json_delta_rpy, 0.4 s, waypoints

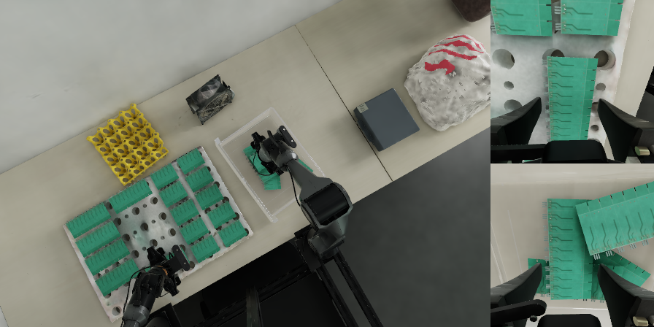R 327 -279 39, 5 2 -100, -100 -8 -5, 77. L 162 181 52, 6 -1 -100, -100 -3 -6, 78. Camera 194 -121 1111, 13 -8 -99, -48 -88 0

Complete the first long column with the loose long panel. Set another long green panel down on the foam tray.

{"right": {"position": {"x": -0.5, "y": 2.1, "z": -2.2}, "rotation": {"roll": 0.0, "pitch": 0.4, "yaw": 0.9}, "grip": 0.78}, "left": {"position": {"x": -0.4, "y": 1.3, "z": -2.7}, "rotation": {"roll": 0.5, "pitch": 0.6, "yaw": 0.0}, "grip": 0.78}}
